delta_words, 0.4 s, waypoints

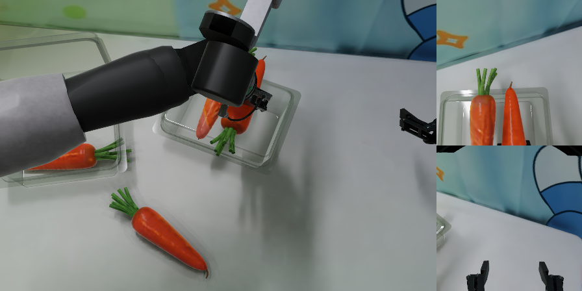R 328 692 353, -23 59 77, 96 4 26, 70. L 42 704 379, 14 94 30, 92 -2 -39, 31. Camera 836, 0 92 39, 100 0 0

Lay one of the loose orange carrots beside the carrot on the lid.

L right 1 down 19 near 4 tipnear 1 close 7
